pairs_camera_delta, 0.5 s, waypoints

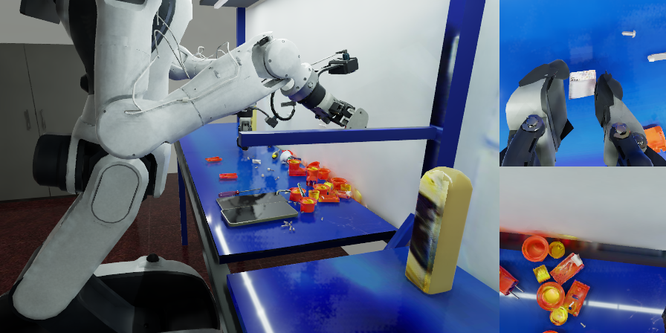R 230 -95 784, 75 48 45, 38 24 -89, 120. L -18 -75 1255, -1 96 28, 8 28 -96, 18. Camera 324, 1 -96 -29

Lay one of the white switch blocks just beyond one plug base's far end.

L: position x=-31 y=+6 z=-32 rotation rx=+0.0 ry=+28.3 rz=+8.5 grip=-18
